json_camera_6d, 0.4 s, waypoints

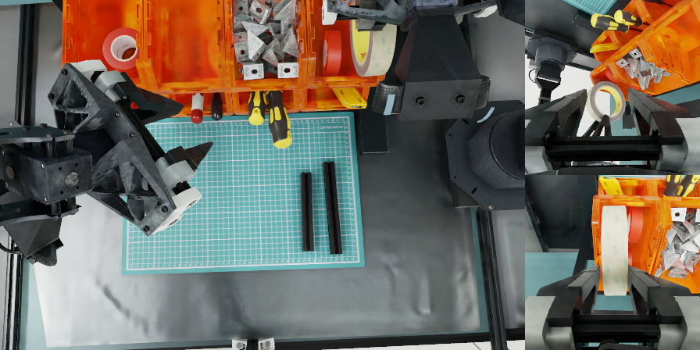R 130 -170 454, 1 -6 100, -100 4 2, 25. L -78 -43 424, 49 -23 84, -61 -78 14, 44. Camera 810, -1 -18 -98
{"right": {"position": [0.130, -0.170, 0.454], "rotation": [0.042, 0.997, 0.064, -0.999, 0.041, 0.016], "gripper": 0.025}, "left": {"position": [-0.078, -0.043, 0.424], "rotation": [-0.624, 0.580, 0.523, -0.609, -0.781, 0.138], "gripper": 0.044}}

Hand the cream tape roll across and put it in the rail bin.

{"right": {"position": [0.134, -0.191, 0.505], "rotation": [0.041, 0.997, 0.062, -0.999, 0.041, 0.011], "gripper": 0.000}, "left": {"position": [-0.078, -0.044, 0.424], "rotation": [-0.629, 0.574, 0.524, -0.605, -0.785, 0.134], "gripper": 0.044}}
